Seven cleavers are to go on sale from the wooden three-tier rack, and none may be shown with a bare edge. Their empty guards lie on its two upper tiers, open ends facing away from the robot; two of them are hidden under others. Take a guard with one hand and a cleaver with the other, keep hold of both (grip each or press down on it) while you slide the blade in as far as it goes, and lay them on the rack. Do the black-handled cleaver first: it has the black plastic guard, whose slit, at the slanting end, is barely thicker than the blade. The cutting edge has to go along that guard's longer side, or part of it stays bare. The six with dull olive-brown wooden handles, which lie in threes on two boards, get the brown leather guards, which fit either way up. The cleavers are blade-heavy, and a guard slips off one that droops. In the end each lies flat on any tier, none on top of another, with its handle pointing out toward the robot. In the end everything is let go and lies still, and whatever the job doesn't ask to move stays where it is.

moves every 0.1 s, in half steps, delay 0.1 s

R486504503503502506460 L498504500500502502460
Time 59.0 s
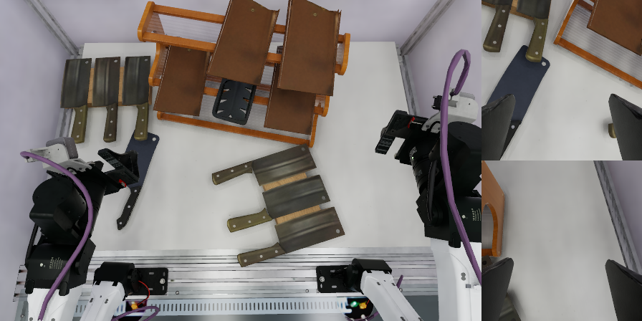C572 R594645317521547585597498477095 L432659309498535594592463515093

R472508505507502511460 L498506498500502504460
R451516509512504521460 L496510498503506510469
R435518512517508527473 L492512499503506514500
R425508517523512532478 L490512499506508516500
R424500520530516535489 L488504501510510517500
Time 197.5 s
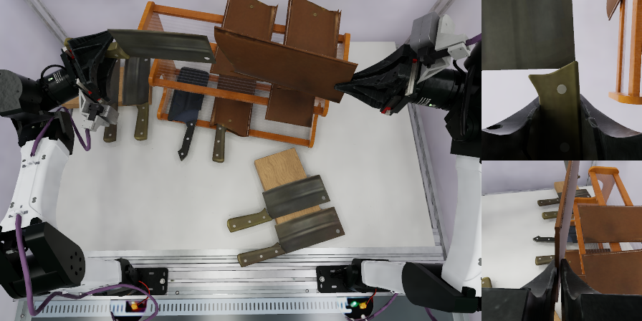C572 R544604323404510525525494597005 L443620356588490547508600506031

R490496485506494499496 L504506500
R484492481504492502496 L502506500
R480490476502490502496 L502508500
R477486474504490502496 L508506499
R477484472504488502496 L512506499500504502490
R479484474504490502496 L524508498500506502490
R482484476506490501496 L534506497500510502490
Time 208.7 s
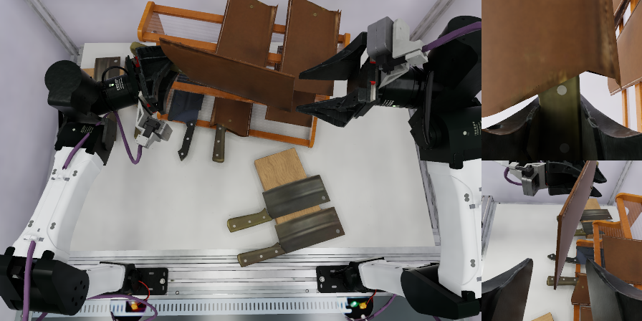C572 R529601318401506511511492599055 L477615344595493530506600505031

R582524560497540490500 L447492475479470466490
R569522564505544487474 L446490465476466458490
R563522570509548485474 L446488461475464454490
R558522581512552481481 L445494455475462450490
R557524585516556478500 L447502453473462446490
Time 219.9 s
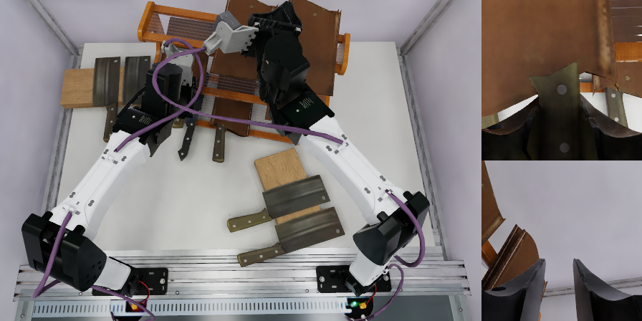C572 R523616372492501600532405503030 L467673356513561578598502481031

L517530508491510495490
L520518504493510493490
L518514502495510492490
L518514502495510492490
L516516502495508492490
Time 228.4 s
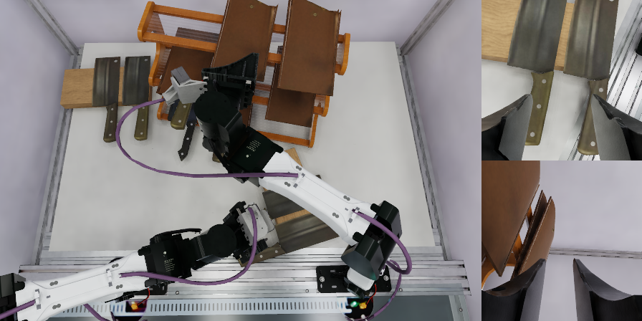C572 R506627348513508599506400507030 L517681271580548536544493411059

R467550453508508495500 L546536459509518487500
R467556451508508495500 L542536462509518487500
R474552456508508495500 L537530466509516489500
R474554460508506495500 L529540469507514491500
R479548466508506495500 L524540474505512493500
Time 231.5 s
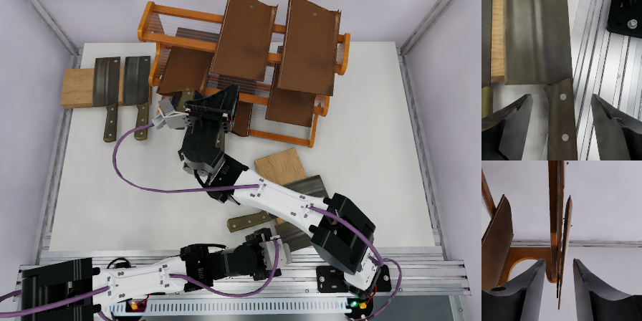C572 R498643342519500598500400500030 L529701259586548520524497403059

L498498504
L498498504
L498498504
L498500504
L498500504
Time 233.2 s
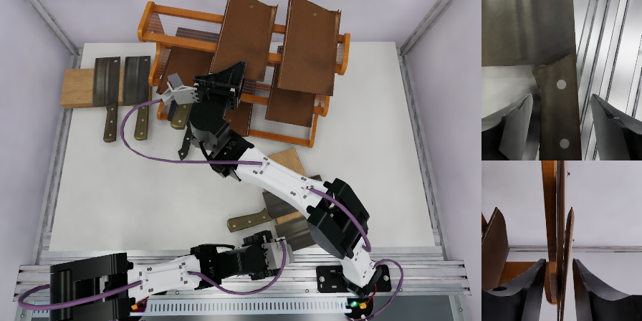C572 R501643356520500598501400500027 L527716258578560519524499403057

R494500503502498500475 L490518501497498508490
R498500500500500500484 L488518499497498508493
R498500500500500500495 L488518497497500508500
R498498500500500500495 L488518497497500508500
R498500500500500500495 L488518497497500508500
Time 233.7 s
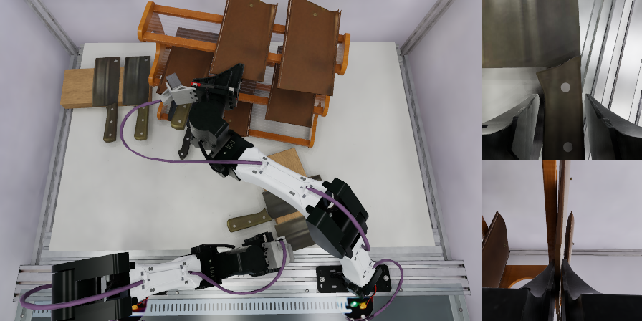C572 R500643357518500598501400500005 L527716259578560520526500403046

L488518497497500508460
L488518497497500508460
L487518495495500509465
L488518497497498508472
L488518497497498508472
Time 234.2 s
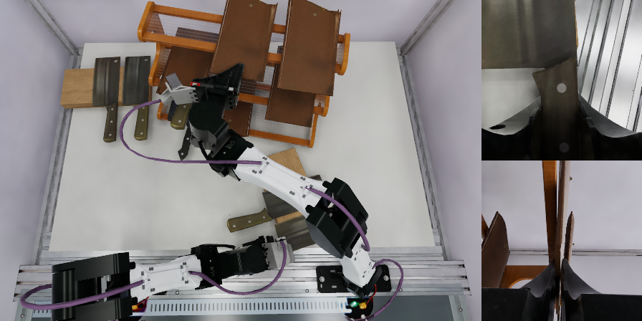C572 R500643357518500598501400500005 L527716259578560520525500403029

L488518499497498508472
R500490498502500500495 L488518499497498508490
R500480496 L488518499497498508490
R499466488506500499495 L494506501496498504490
R498452480506500499495 L500494502498498500490
R497446466506500499495 L508464503501498490490
R498438454506500501495 L514434503502498482490
R496432440506500503495 L523406506503498474490
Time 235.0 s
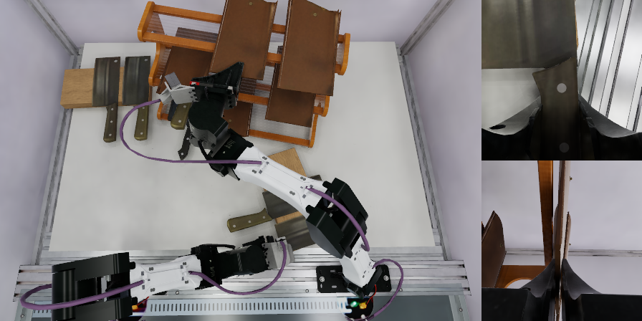C572 R499642356518499598498400500005 L527716259578560520525500403029

R504422433505498508495 L523378506505498465490
R515412432503496514495 L529350507508498457490
R529418445503500514495 L537356508510498455490
R534430454504502516495 L541362508509498453490
R534446458500498516495 L535356507510500455490
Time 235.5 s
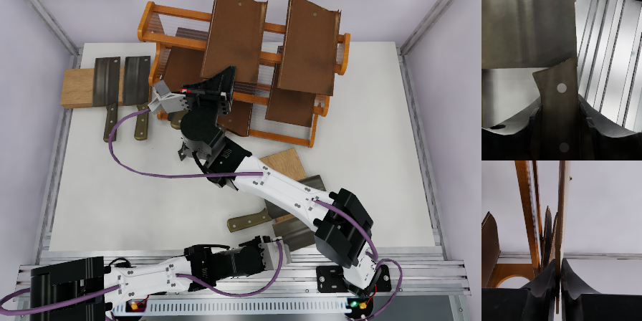C572 R497633349513499599502400498005 L525707259580557520525499403029

R532458457496492517495 L526344503510500455490
R526464461495492513495 L526350503510500455490
R523462466499494512495 L535360505510500455490
R517460470501492514495 L537372504508500457490
R521462468498486516495 L518370518514500460490
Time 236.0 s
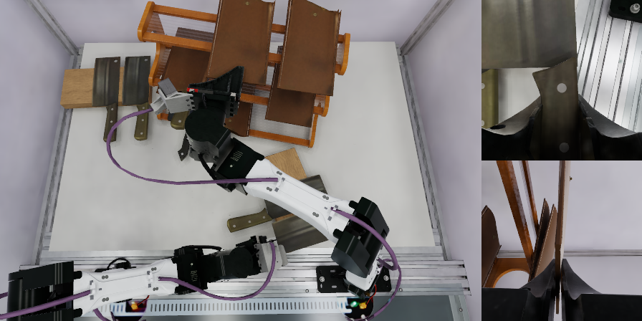C572 R500630346512502599507400501005 L524700258582553520525499403029

R527456463492478523495 L503348534520500460490
R529454463494482523495 L507346533520500456490
R525454469498488520495 L517360530518500458490
R520468476499492514495 L523382526516498462490
R520478478495488515495 L508388539523500468490
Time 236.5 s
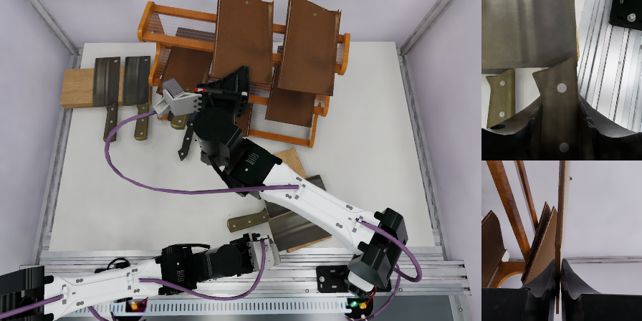C572 R503625343504506600515401505005 L520692260585549522524501403029

R528474475492482519495 L492372557531500465490
R530466475494484519495 L497368555529500463490
R537456472496484522495 L495360555532500461490
R542454476494484525495 L489366555537502464490
R544464478491482527495 L478372562541504468490
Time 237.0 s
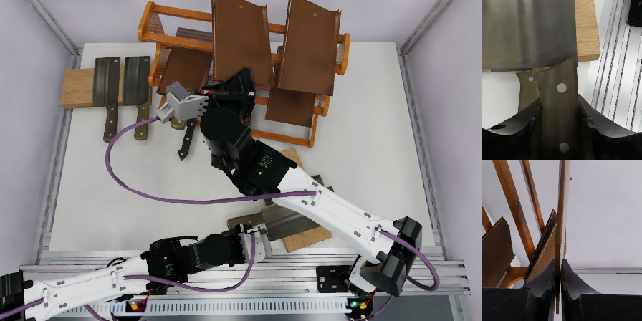C572 R504623341493511599523403513005 L515687267585546526525508403029

R544466478489480527495 L467366578547502467490
R538472478490484523495 L478372560543502466490
R536472476490484523495 L477378556545506469490
R536474476488482523495 L473386553548508473490
R538470476486480525495 L462386564552508477490
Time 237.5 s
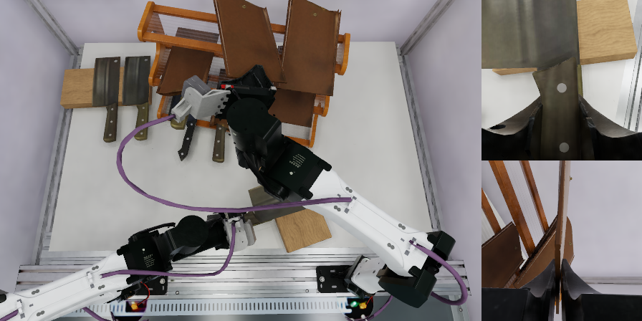C572 R509620339483517597531408522005 L508679277586540532526520406029

R536466476492484523495 L469390555548504475490
R540456474493484527495 L469386551552508477490
R539450472493482531495 L469386549556510478490
R542450474491480531495 L461386554558512480490
R547444471489478535495 L450384565563506482490
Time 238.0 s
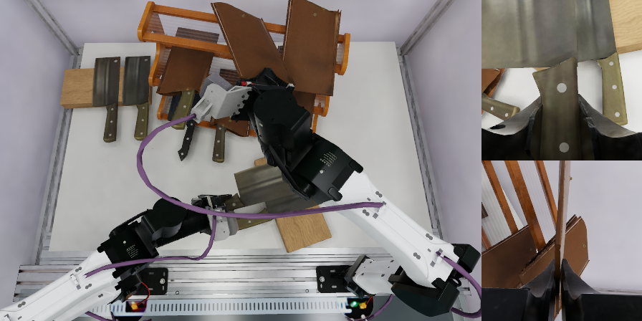C572 R515620338470526592538415537005 L497674289585535539526536411029

R547438469489478535495 L448384561567508483490
R543438466490476537495 L451384555567512487490
R539440464489476535495 L449386551569512489490
R535446462489474535495 L447386551569514491490
R533450463489474533495 L447384549572514493490
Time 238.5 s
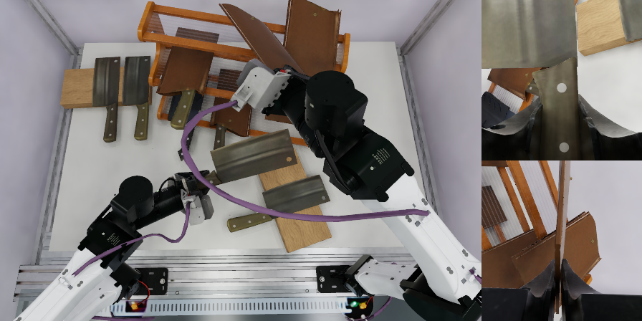C572 R525615337457530585548428550005 L484669302583530547527553420029

R523456466495478527495 L467388531564516492490
R523454464495478527495 L469386529566516494490
R522452462495478529495 L467382531568518495490
R528448461493476531495 L454378543572516497490
R536444460493476533495 L439376554572512499490
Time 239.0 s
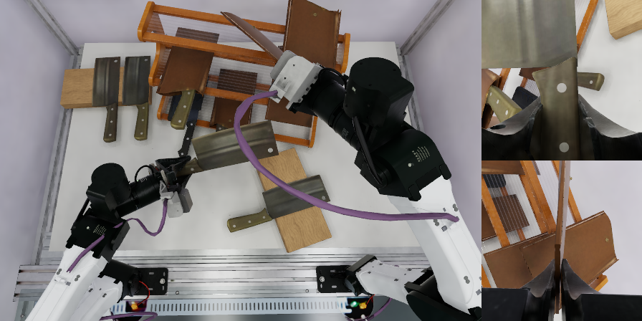C572 R531614336445533577551441562005 L472666310583524551524566429029

R534444456491474535495 L441372552574512501490
R528446453491472533495 L448366545575516503490
R521452452491470533495 L450354543579518504490
R508458455496474524495 L472360527571518505490
R505462453496474524495 L469362527571518507490
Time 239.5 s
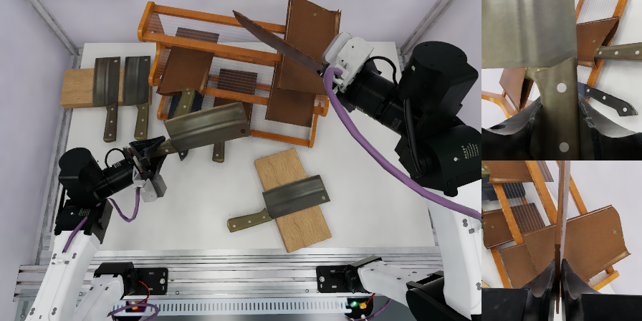C572 R540611334434531569555456571005 L459663320581518556525576440029

R507460453496474524495 L466368525567516509490
R515458452495472527495 L451366535567514509490
R524456453493474527495 L436366544567508511490
R517460450491470527495 L440366542568508515490
R509466451489468527495 L446366541568510517490
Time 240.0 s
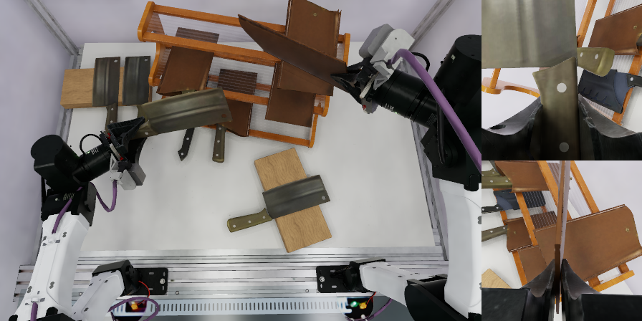C572 R545609331424526560553470580005 L448655329581509557523585454029

R505478453487466527495 L448364541566510520490
R504486459484468526495 L448366541564508520490
R502492464482468526495 L452366543560506520490
R502492464482468526495 L456366544560504520490
R498490464486470521495 L467376535554502519490
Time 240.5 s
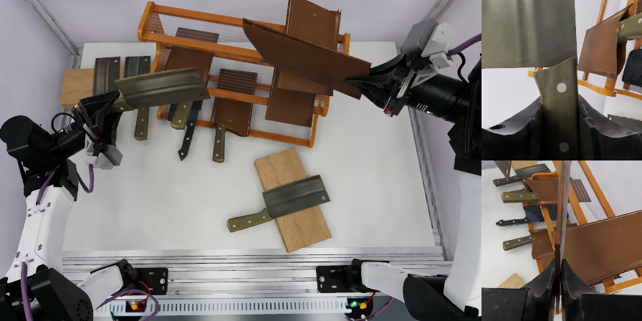C572 R550607327414519548546486588005 L437645340582501558519594472029

R494490462488470519495 L473376535552500519490
R488490463490472517495 L477380530548498517490
R489490465491476515495 L482384526544498516490
R481492468495478511495 L488390523542496514490
R477494470497482506495 L496400517537496510490
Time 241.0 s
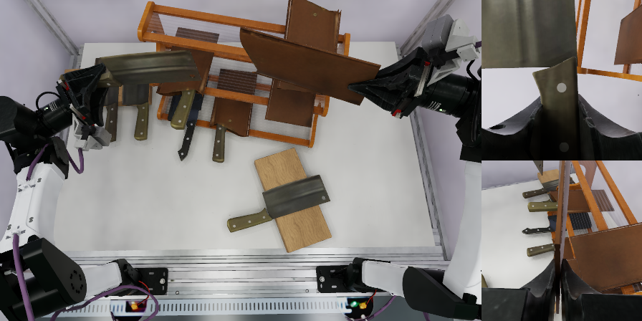C572 R551606325408513536536497593005 L433635349583496556512599488029

R475496474498484504495 L499404512535498509490
R478498478498486502495 L509410505531498507490
R478496478500488502495 L516416496527500507490
R478496480500488502495 L523420490525500506490
R480498480500490502495 L523422490525500506490
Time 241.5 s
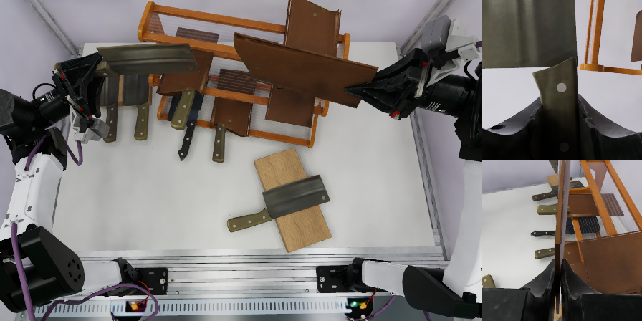C572 R549606323406512532532499595005 L433631353584494554510599495029

R484498481500490502495 L521422488525500506490
R486498483500492502495 L519420488525500506490
R488498485502492502495 L515420488525498506490
R490498485502492502495 L511420489525496506490
R490498485502492502495 L507424487524496504490
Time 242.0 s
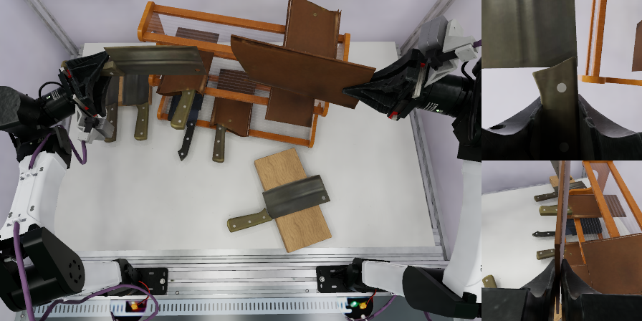C572 R548606323406512531531499595005 L436631352585494552510599495029

R488498485502492502495 L503424488524496504490
R490498485502492502495 L501424488524494504490
R490498485502492502495 L501428490522494504490
R490498485502492502495 L501430490520494504490
R490498485502492502495 L501432490520494504490
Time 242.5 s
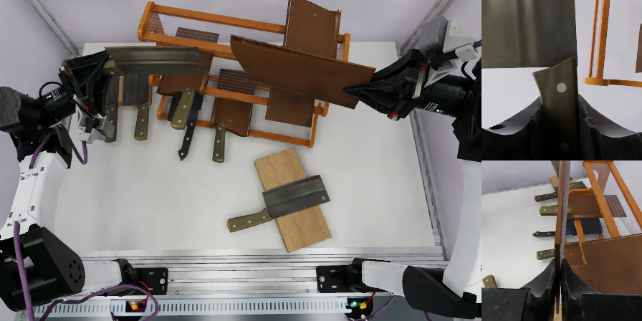C572 R548606323405511531531499595005 L437630352586494551509600497029

R490498485502492502495 L501432490520494504490
R491500487502494502495 L501432490520494504490
R493500489 L501430490520494504490
R495500492 L501432490520494504490
R497496492 L501434490518494504490
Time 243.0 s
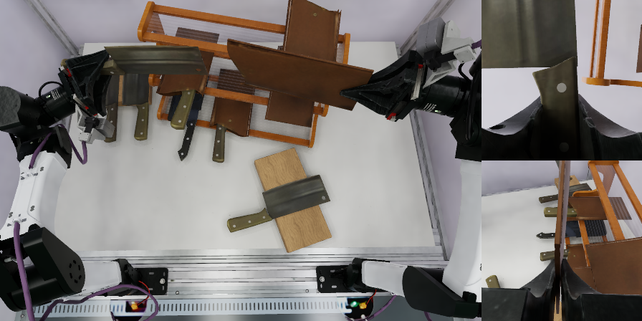C572 R547606322405511528528500596005 L437629352586493551509600498029

R497496492 L501440490516494502490
R497496492 L501442490516494502490
R497496492 L501442490518494502490
R497496492 L501442490518494502490
R497496492 L501442490518494502490
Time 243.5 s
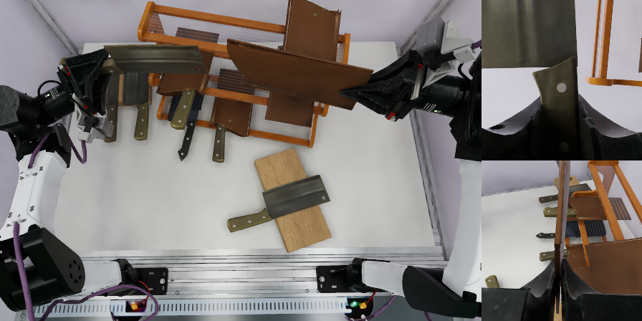C572 R547606322405511528528500596005 L437629352586493551509600498029

R497496492 L501442490516494502490
R497496492 L501442490516494502490
R499496492 L499446490516494502490
R499496492 L499450490514494503490
R499496492 L499452490514494501490
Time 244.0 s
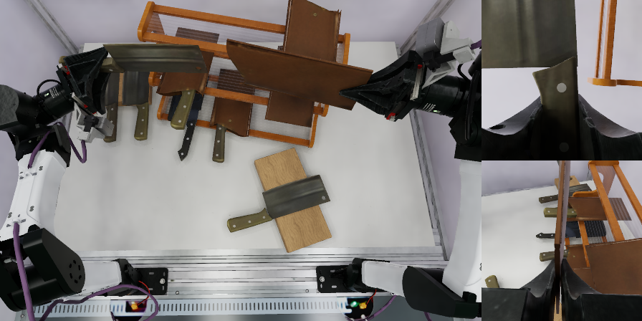C572 R547606322404511528528499596005 L437627352586493551509600499029

R499496494 L499452490514494501490
R499498494 L499452490514494501490
R500498496 L499454490512494501490
R500498496 L499456490512494501490
R500498496 L499458490510496501490
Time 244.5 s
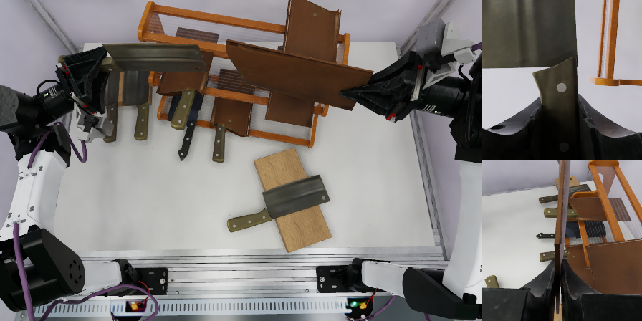C572 R547606321404510528528499596005 L437626352585492552508600501029

R500498496 L499462492510496501490
R500498496 L499464492508496501490
R500498496 L499466492508496501490
R500498496 L499468492508496501490
R500498496 L499468492508496501490
R500498496 L499468494508496501490
R500498496 L499468494508496501490
L499470494508496501490
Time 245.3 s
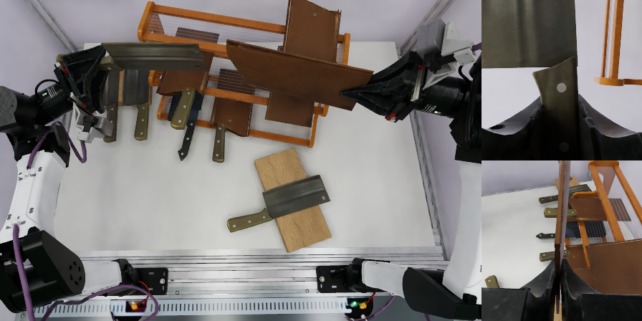C572 R547606321404510528528499596005 L437625352585492552508600502029

L499470494508496501490
L499470494508496501490
L499470494508496501490
L499470494508496501490
L499472494506496499490
L499480494
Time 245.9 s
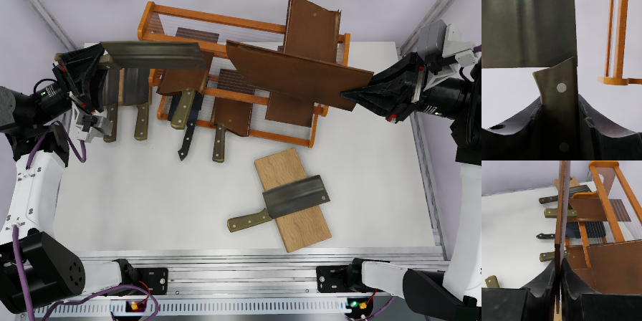C572 R547605321404510528528498596005 L437623352585491552508600504029

L500492498
hold
L498504504
L498504504
R496500500502498498495 L512504503498504498490
R492498497506496497495 L528504501498508498490
R490496497506496497495 L538504498498510498490
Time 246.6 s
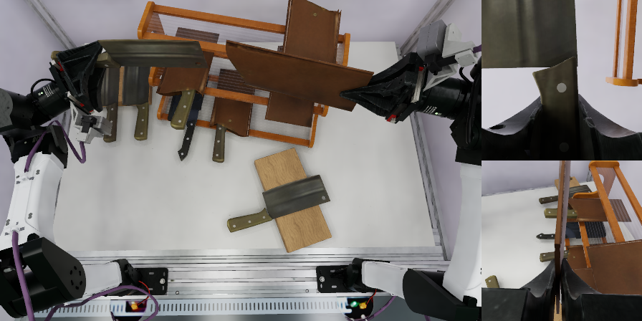C572 R546605321404510527527498596005 L438621350585490552507600506029

R490496497508496497495 L540504498498510498490
R492494497508496497495 L536504498498510498490
R492494497508496497495 L532504499498508500490
R492496499506496497495 L532504499498508500490
R492498499 L532504499498508500490
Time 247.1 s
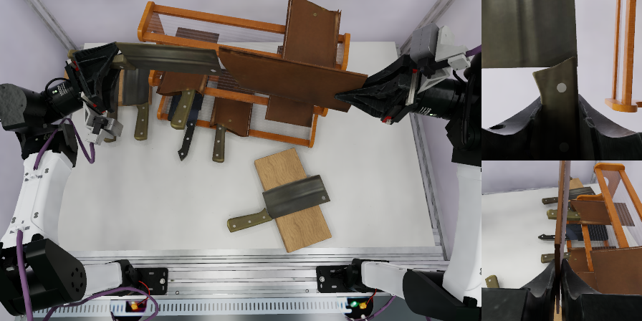C572 R544605320404510525524496597005 L446621349589490545508600506029

R492500499502496498495 L532504497500508500490
R492500499 L532506497500508500490
R494500499 L532506495500508500490
R494500501502498500495 L532506495500508500490
R496500502 L520506498
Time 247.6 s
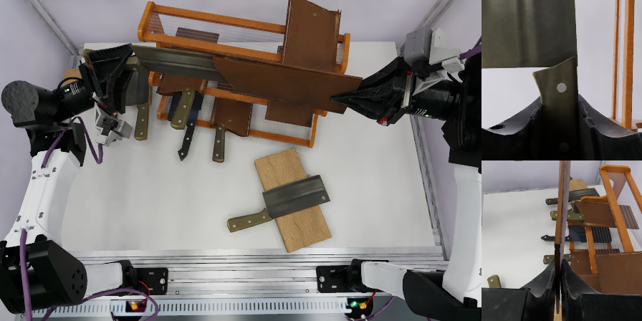C572 R542606319403511522522496598005 L454620348592490539508600505029

R496502502 L518506498500504500490
R496502500500498500495 L514506499500504500490
R496502500 L516506498
L512506499
R496500498 L512506499500504500490
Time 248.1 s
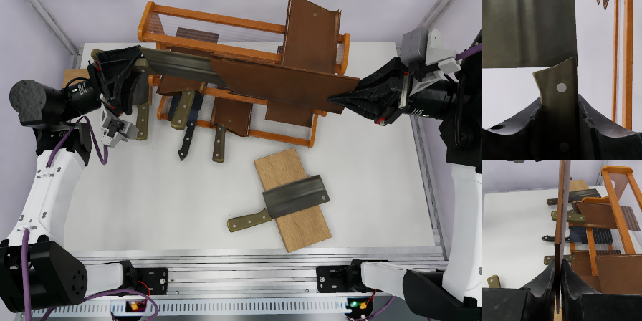C572 R541606319403510521521495598005 L457620347593490536508600505029

R496500498500498500495 L512506499
R494500497 L514506499500504500490
R496500496 L514506499
L508506501
L502506502
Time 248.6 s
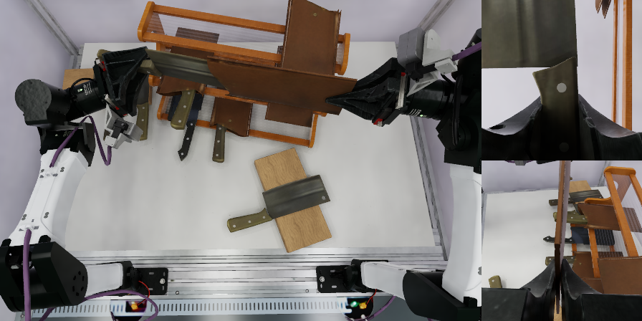C572 R540606318403510520519496598005 L460620346594490534509600504029

L500506504
L498506504
L498506504
L498506504
L498506504
L498506504
L498506504
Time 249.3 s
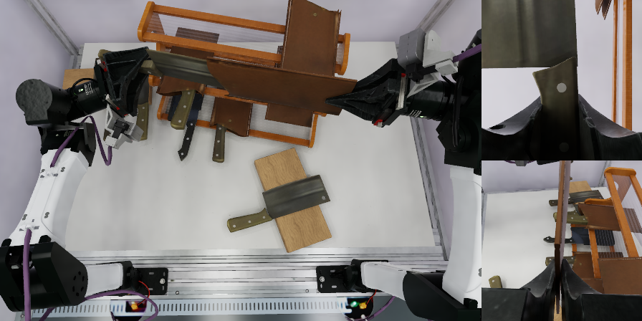C572 R540606318403510520519495598005 L460620346594490534509600505029

L498506504
L498506504
L498506502
L498506502
R488502505 L512504495
R477504508 L523502488500496500490
R461504512 L538498478500492502490
R453502517 L549496467498490502490
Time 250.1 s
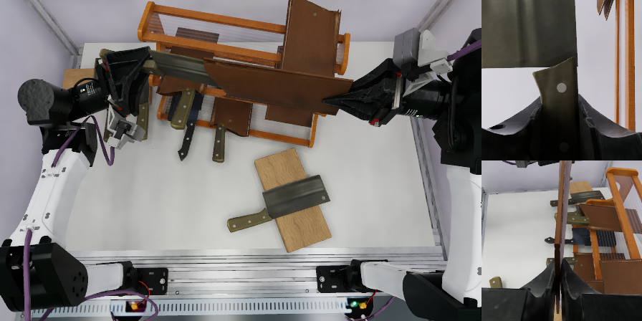C572 R537607319402510518518496598005 L463619345594490533508599507029

R449498517 L553502471496490500490
R443504518 L566510471494496503490
R446508519 L568520477494500503490
R450510521 L561526482492502503490
R464508520 L541526488494500503490
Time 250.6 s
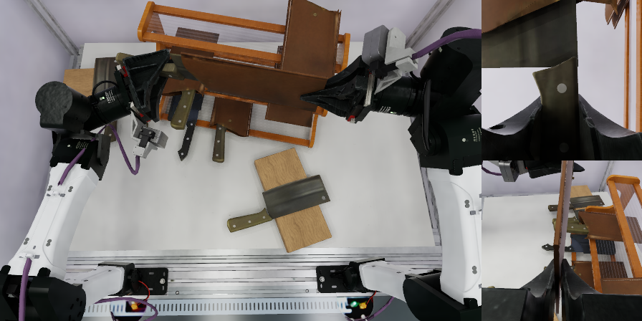C572 R529607320402510519519494598005 L473616341592489538508599509029

R468510521 L529524489494500503490
R472514521 L525522491
R474514521 L521522492
R474514519 L521520492
R476514518 L517516492
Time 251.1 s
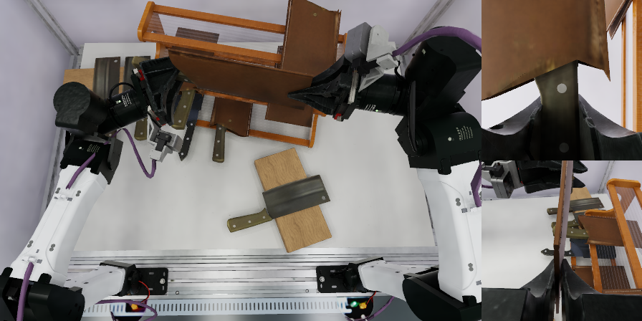C572 R524607321403510520520494598005 L479616340592490538507599508029

R479512516 L513516493
R481512514 L511514491
R483510512 L513514489
R487510509 L507514489
R493508509 L501514490
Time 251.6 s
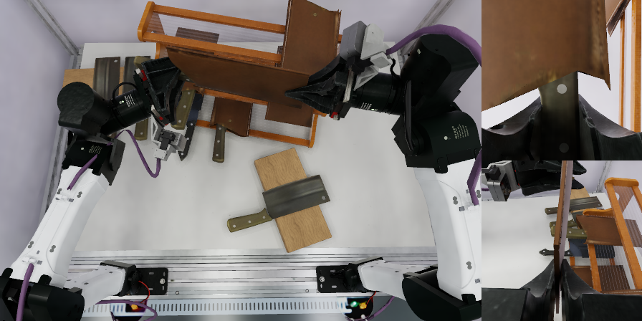C572 R523607322403511522521494598005 L479617341591491540507600507029

R495508507 L499514488498506502490
R495508507 L501514488498506502490
R495508507 L501514488498506502490
R495508507 L503514488498508502490
R495508507 L503514488498506500490
R495508507 L503514488498508500490
R495508507 L505514485500508500490
R496506504 L503512488500506500490
R498504502 L505510485500508500490
L505506485500508500490
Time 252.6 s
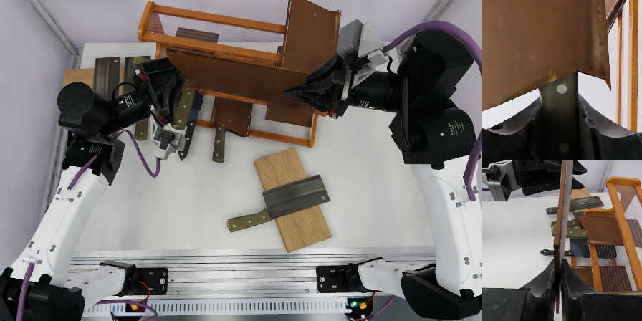C572 R523608323403511520520495598005 L479618341591491541507600506029

L505506485502508500490
L505506485502508500490
L505506485502508500490
L505506485502508500490
L505506485502508500490
L505506485500508500490
L507502485500508502490
R500496498 L507500485500508502490
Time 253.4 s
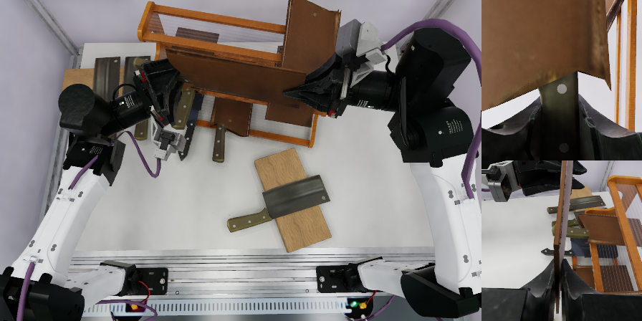C572 R523609323403511520520496598005 L478619341590491542507600506029

R502496498 L507498485502508502490
R502496498 L505498485502508502490
R502496498502498500540 L507498485502508502490
R502496498502498500540 L507498485502508502490
R500496498502500500540 L507498485502506502490
R502496504502504498515 L503496492
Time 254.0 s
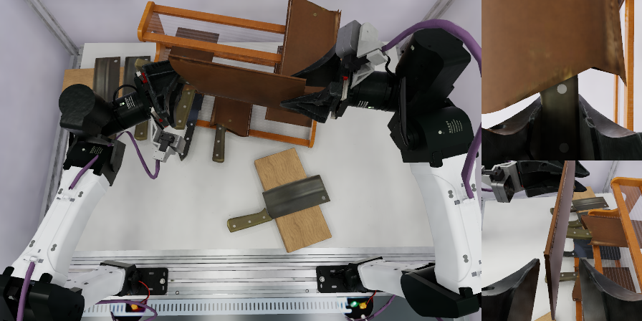C572 R522608322402511518517496598043 L479619340592492539507600505029

R503498508502504498511 L501496492
R503498508502504498505 L501496492
R505498508 L501496492
R505496506502506498500 L501496492
R504494504502506498500 L501494492
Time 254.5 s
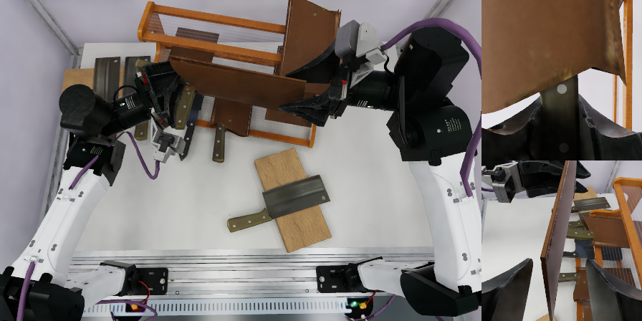C572 R522609322402511517516497599055 L479619340592492539507600505029

R505494506502506498500 L499480490506500499490
R505494506502506498500 L497466488512500497490
R512494503502506498500 L497468490510500497490
R520496502502506498500 L497472494510498497490
R538496496502506498500 L490480499506498497490
R552496493502506498500 L484484502
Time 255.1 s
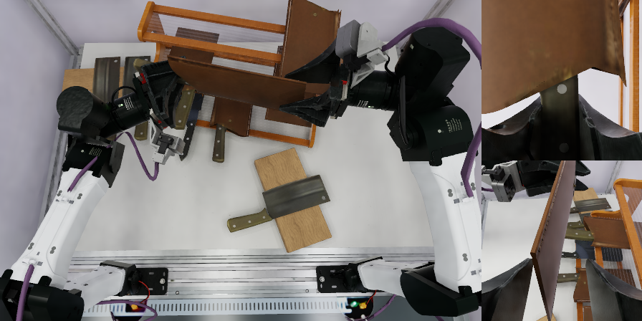C572 R522608322402510516515497599055 L479617339592490539507599508029

R565494490502508498500 L472488505
R566490479504506498500 L465492507502498500490
R571488483506510497500 L457492510495494494490
R573488491506514497500 L459494512491492489490
R566496502509522493500 L469490509486492481490
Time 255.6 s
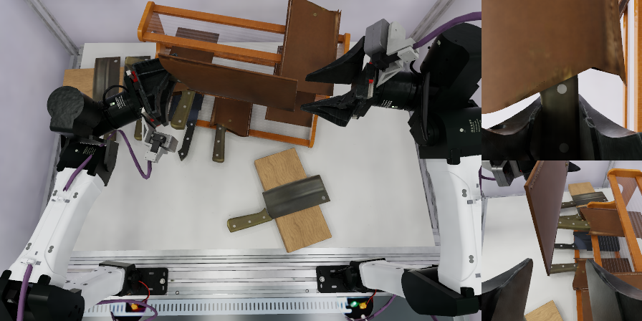C572 R533609322402510519519499598055 L475616340591489540508599510029

R557506506513526489500 L475488509484490475490
R541518506518530482474 L475480509481488468490
R535532509522538478474 L473472511478482462490
R530548515525544471481 L473468511478480456490
R526554524529548467500 L475466510475478452490
